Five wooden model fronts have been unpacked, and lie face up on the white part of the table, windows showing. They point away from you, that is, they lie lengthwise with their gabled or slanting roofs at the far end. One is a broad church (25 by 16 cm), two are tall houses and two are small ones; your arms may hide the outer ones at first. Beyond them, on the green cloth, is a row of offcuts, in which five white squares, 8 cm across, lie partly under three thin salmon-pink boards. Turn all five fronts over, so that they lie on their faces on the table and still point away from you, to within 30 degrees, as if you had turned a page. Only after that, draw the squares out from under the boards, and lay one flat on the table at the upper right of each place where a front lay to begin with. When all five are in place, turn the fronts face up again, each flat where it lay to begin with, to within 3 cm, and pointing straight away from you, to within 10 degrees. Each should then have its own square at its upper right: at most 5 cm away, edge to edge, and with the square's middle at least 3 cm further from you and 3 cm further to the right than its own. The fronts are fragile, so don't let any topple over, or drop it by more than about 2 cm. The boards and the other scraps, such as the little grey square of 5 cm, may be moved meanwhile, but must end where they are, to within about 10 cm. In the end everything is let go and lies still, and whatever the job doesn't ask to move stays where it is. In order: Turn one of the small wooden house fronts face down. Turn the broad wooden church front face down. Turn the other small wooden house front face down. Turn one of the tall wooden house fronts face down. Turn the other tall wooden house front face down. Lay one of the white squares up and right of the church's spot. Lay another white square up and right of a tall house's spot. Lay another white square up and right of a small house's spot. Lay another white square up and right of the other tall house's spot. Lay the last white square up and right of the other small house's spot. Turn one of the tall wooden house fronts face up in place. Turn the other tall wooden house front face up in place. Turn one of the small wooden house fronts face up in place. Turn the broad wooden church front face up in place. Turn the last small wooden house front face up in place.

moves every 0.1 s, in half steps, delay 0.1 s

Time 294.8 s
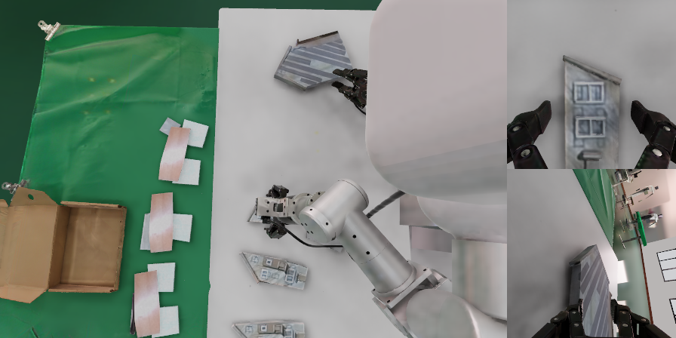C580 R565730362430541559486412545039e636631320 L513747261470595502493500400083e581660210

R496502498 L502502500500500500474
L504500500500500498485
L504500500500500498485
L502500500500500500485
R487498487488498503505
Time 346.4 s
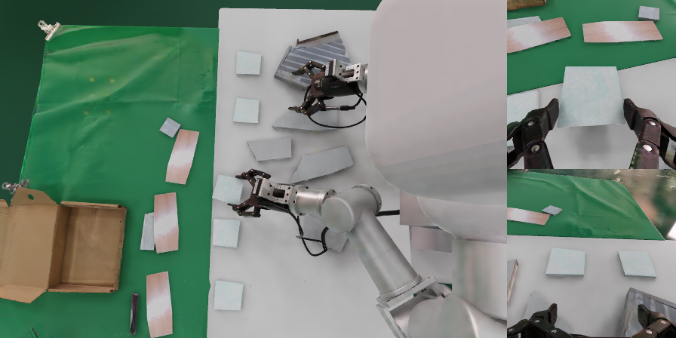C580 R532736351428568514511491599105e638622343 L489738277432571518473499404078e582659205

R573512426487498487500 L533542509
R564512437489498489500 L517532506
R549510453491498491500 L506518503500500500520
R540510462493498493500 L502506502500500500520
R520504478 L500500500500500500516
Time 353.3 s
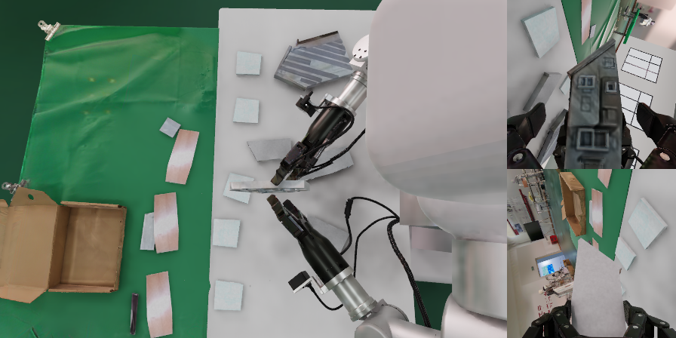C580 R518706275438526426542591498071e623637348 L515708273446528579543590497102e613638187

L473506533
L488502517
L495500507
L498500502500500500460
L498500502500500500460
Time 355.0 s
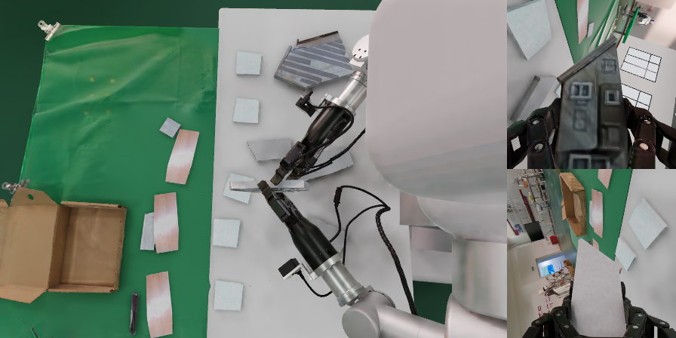C580 R518706275438526426541591497071e623637348 L510709278446528579542591497072e609643189

R502500498500500500535
R498502502500500500528
R498502504500500500510
R496502504
hold
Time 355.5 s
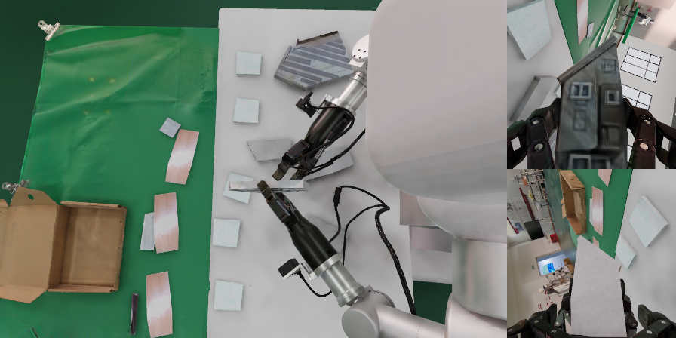C580 R519706274439526425541591498105e623637348 L510709278446528579542591497072e609642189

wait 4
R518492522 L516486480506498497490
R537484545 L530472459509496493490
R551508543518492502500 L530458459522492484490
R552530533535486507500 L523442471538488474490
R542544514543480512500 L522438476545488469490
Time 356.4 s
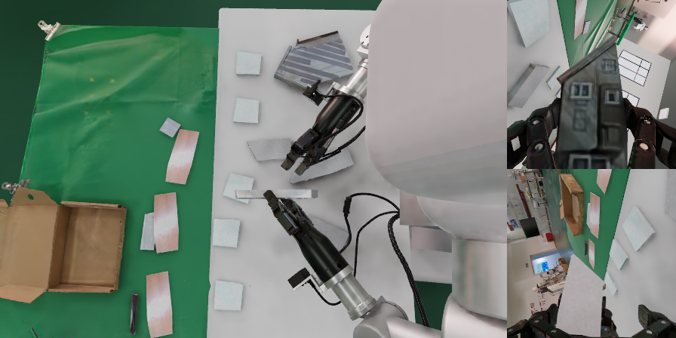C580 R525706282440531426540592507105e626632352 L515701272444521580550586512072e613638186

R534556499550478513500 L522438476545488469490
R529554493550478517500 L519438472545486469490
R533548493548476517500 L519436470547486469490
R536546498548478519500 L519440466547488469490
R536540500548478521500 L517442466547488469490
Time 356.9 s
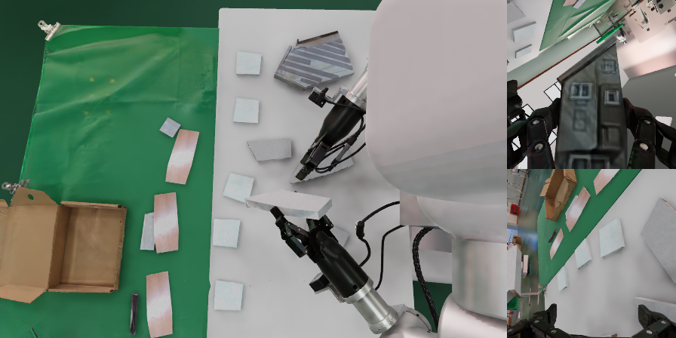C580 R533722285448557436520581555105e629625355 L519683265437502578567553552072e617632185

R543538504546480521500 L514444464547488469490
R543530508547480523500 L516446464549488469490
R548530513548484519500 L514452460547488471490
R548524515548486519500 L512456459547488471490e513472491
R552522517546486517500 L508460459549486469490e513472491
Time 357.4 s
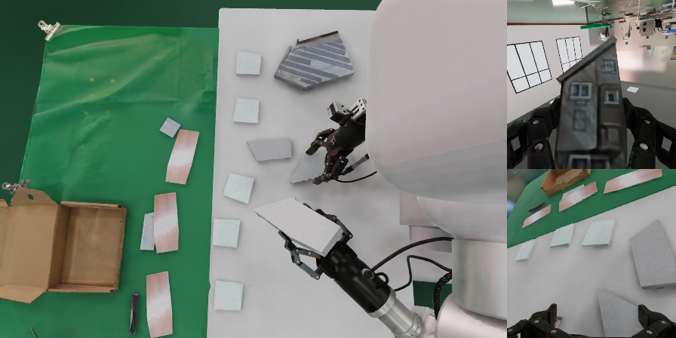C580 R543731290444571457492547588105e637620349 L521668254427488567567504574072e622625183

R561528522546486515500e517480486 L508464461549488469490
R559528522541488512500e509488493 L506468459549488471490
R558526516535486508500 L503474455547486471490
R546522513527490505500 L502480456547484471490
R539520510522492502500 L500482456549484471490
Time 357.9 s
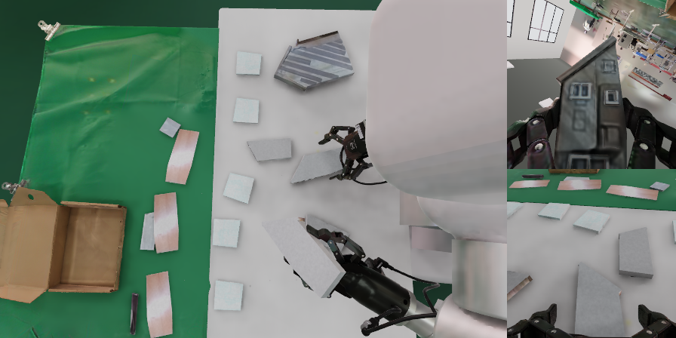C580 R554737297438575479477508597105e641616344 L522660241414483549550453572072e625618182

R522512504512496501500 L495490454550484473490
R512504497 L495496454550484473490
R504500496 L495502454550482473490
L494508456550482473490
L492516459550482475490
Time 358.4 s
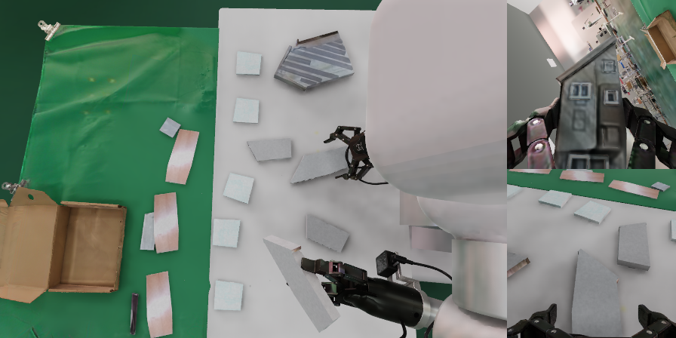C580 R558740298438576483474500597105e642616341 L520659228404489527523414546072e629612183

L492520459550482475490
L490528461550480475490
L490532465548480475490
L489540467548480475490
L489544467550478475490
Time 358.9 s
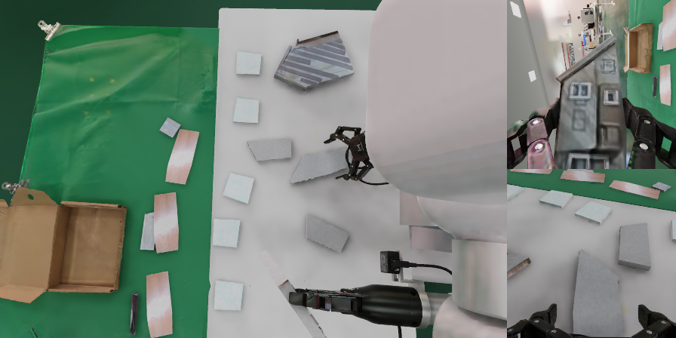C580 R558739298438576483474500597105e642616341 L517667216400505507495400504072e630608184

L489550473550478477490
L488552477550478479490
L486560481548476477490
L484562486548476479490
L487570491548476479490
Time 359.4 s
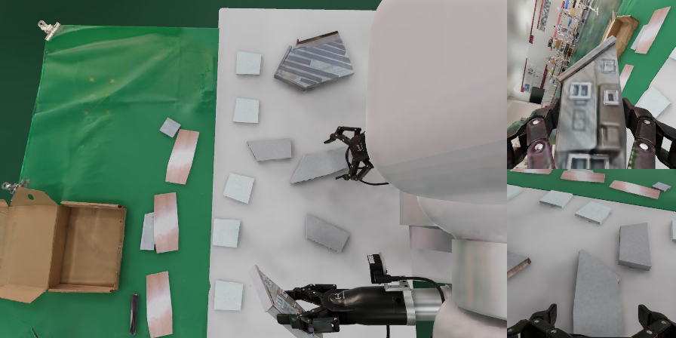C580 R558739298438576483474500597105e642616341 L515683208405529492477413456072e631607185

L487578495548478477490
L488582501548476479490
L487586507546476479490
L486592518548476479490
L482588524548478481490
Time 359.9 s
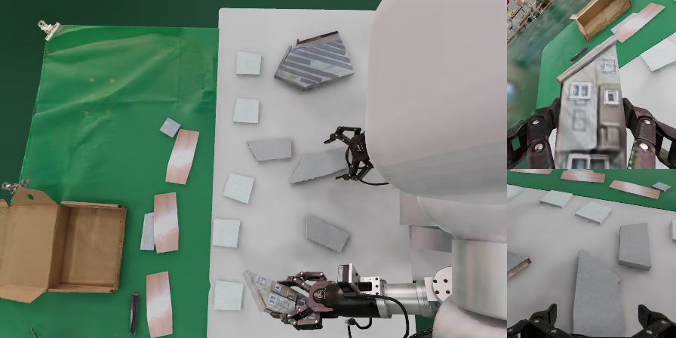C580 R558739298438576483474500597105e642616341 L514708208417555490476448418072e630614188

L479584530547480483490
L477580532543482486490
L479574534537484484490
L485574532530488483490
L493568527523494486490
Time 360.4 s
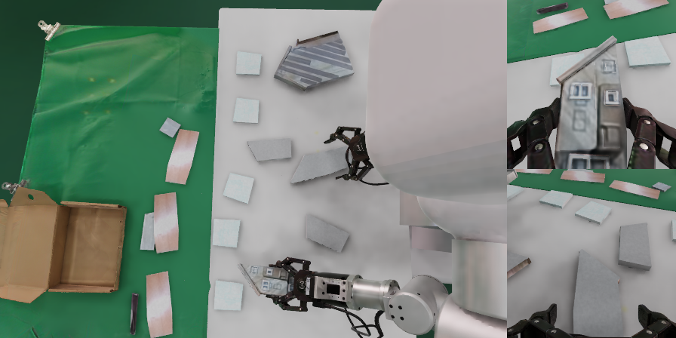C580 R558739298438576483474500597105e642616341 L512731215430571501488489401072e624627189

L500568516515498486490
L499552508507498491490
L494536505
L496520504502500500524
L498506502500500500524
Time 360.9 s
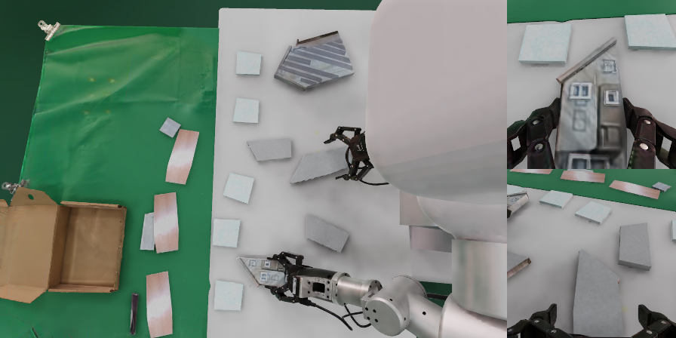C580 R558739298438576483474500597105e642616341 L512745218436576506491500400073e615634185

L496498500500500500519
L496498502500500500507
L496498502
L496498502
hold
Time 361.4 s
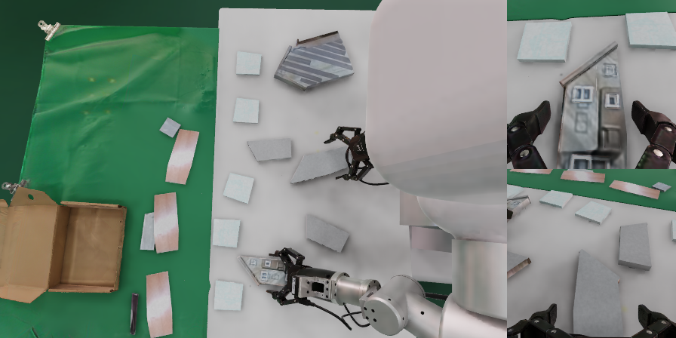C580 R558739298438576483474500597105e642616341 L512745218436577505491499400094e615634184

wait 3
L500484500
L500468500
L502464502
L504468502
L504482502
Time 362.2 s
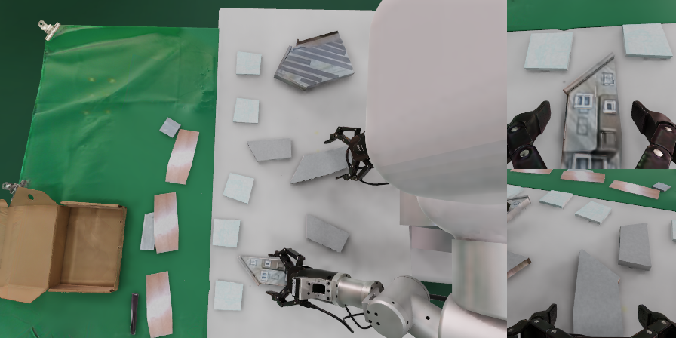C580 R558739298438576483474500597105e642616341 L512739218436576505491500400094e615632182

L502494502
hold
hold
hold
R500516500
R500532500
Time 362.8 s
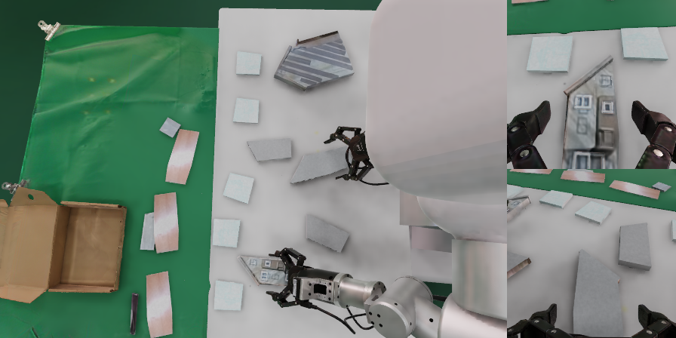C580 R558740298438576483474500597105e641617341 L512738218436576506491500400094e615631181

R496532500
R496528500
R496514500500500500460
R496504500500498500460
R496500502500500500460
